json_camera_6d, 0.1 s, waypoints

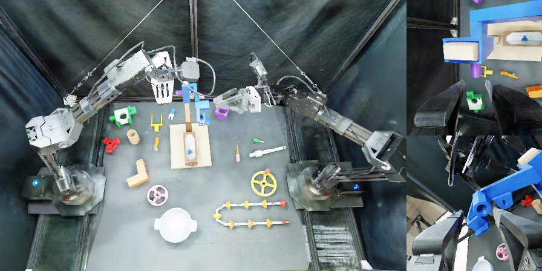R 45 -99 761, -100 6 -6, -8 -36 93, 36. L -106 -154 837, 19 12 98, 9 99 -13, 26. Camera 1043, 2 -43 -90
{"right": {"position": [0.045, -0.099, 0.761], "rotation": [-0.036, -0.930, -0.367, -0.080, -0.363, 0.928], "gripper": 0.036}, "left": {"position": [-0.106, -0.154, 0.837], "rotation": [0.978, -0.109, -0.176, 0.086, 0.987, -0.134], "gripper": 0.026}}

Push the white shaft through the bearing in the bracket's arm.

{"right": {"position": [0.050, -0.097, 0.768], "rotation": [-0.053, -0.937, -0.345, -0.068, -0.342, 0.937], "gripper": 0.035}, "left": {"position": [-0.109, -0.153, 0.834], "rotation": [0.979, -0.108, -0.173, 0.084, 0.986, -0.141], "gripper": 0.026}}
